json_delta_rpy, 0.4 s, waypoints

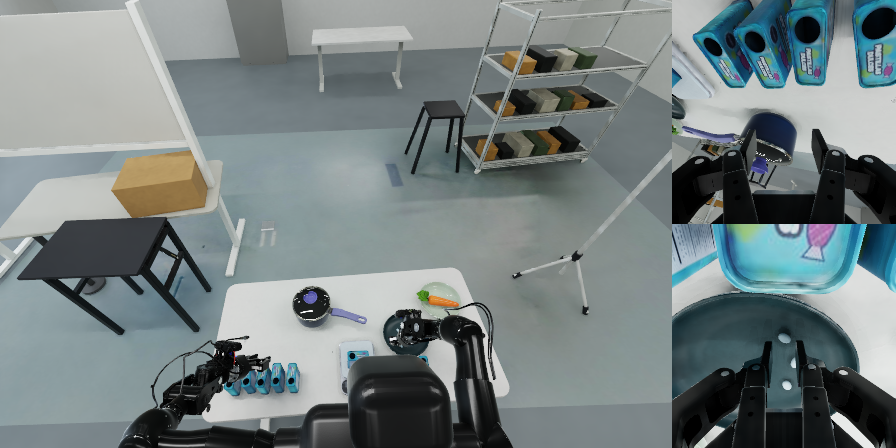R 401 -194 35, 17 0 -99, 1 100 0, 24. L 317 357 176, 48 -39 -79, 29 92 -27, 56. Camera -77 63 1296, 69 0 -73, -3 -100 -3

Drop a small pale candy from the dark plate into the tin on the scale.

{"right": {"position": {"x": -0.2, "y": -0.7, "z": -14.6}, "rotation": {"roll": -0.2, "pitch": 0.1, "yaw": -0.3}, "grip": 0.00}, "left": {"grip": 0.64}}
